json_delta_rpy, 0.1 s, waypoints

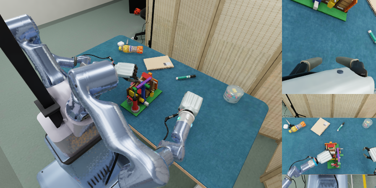R 378 -322 164, 29 50 -82, 89 18 42, 28, tips -6 71 133, -4 122 140, -12 86 85, -30 85 81, -49 91 78. L 353 -22 137, 40 -37 -84, 27 -82 50, 0, tips -8 85 128, -6 111 137, 5 86 86, 23 87 81, 41 93 79. Camera -130 -521 780, 49 47 -73, 68 -73 0

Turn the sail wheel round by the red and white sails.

{"right": {"position": {"x": 0.2, "y": -0.8, "z": 0.6}, "rotation": {"roll": -0.1, "pitch": -0.2, "yaw": 0.0}, "grip": 0.30, "thumb": {"thumb_x": 0.0, "thumb_y": 0.3, "thumb_z": -0.1}, "index": {"index_x": 0.0, "index_y": -0.4, "index_z": -0.1}, "middle": {"middle_x": 0.0, "middle_y": 0.0, "middle_z": 0.1}}, "left": {"position": {"x": 39.1, "y": -0.6, "z": 17.8}, "rotation": {"roll": -0.2, "pitch": 0.2, "yaw": -0.2}, "thumb": {"thumb_x": 0.0, "thumb_y": -0.2, "thumb_z": 0.1}, "index": {"index_x": 0.0, "index_y": -0.7, "index_z": -0.4}, "ring": {"ring_x": 0.0, "ring_y": 0.0, "ring_z": 0.1}}}
